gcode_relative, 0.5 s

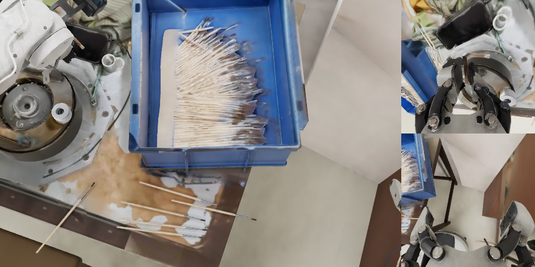R 455 -249 290, 79 11 -60, 14 -99 1, 120. L 564 449 138, 37 24 -90, -37 -85 -37, 5. Camera 179 22 1008, 32 11 -94, 33 -95 0

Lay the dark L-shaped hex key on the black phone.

T2 G91 G1 X39.7 Y16.1 Z-42.6 A4.0 B-4.2 C-11.5 S0.0
